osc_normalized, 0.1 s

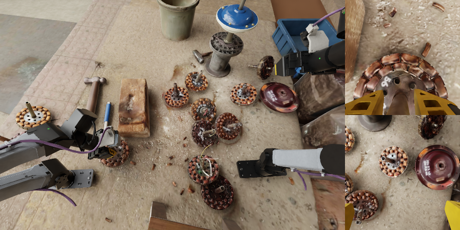R 275 -443 320, 48 -1 -88, 2 -100 2, 93. L 104 214 69, -3 -56 -83, -99 -9 10, 27. Camera -82 -3 716, 45 -4 -89, -6 -100 2

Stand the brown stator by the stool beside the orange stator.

[0.000, 0.000, 0.000, 0.000, 0.000, 0.000, -1.00, -0.001, 0.005, -0.006, 0.002, -0.005, -0.002, 0.42]
